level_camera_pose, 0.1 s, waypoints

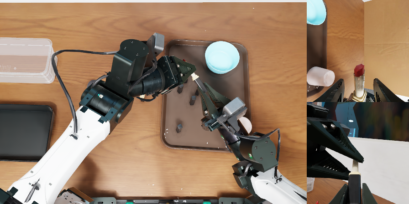R 122 623 255, -57 -30 77, 82 -10 57, 14. L 85 604 294, 84 39 38, 43 -90 -3, 30. Camera 908, 0 94 34, 100 0 0
R531656314443470577582490557014 L521651323584539538543410497030

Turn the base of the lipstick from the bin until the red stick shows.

R531656314444470577551414503000
